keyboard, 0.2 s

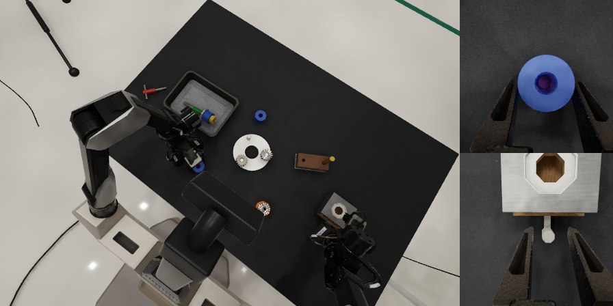R 327 780 -68, 31 85 42, 79 1 -61, 32. L -114 825 138, 40 76 -52, -79 0 -62, 43. Camera 855, 0 98 22, 100 0 0

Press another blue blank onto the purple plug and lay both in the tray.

L> d1 f6 w1 x43
